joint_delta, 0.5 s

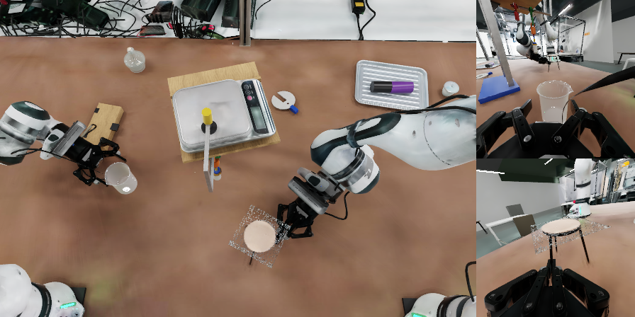R joints 10 33 26 -133 65 119 -148, 197 -98 59, -68 64 -36, 72 67 -16, 6. L joints 17 39 -6 -119 -47 93 162, 384 391 65, -45 -86 -24, -89 46 0, 87. Camera 3 0 1023, 42 2 -91, 3 -100 -1

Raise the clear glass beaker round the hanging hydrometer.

R500500500500500500500494 L539489446460503543495499
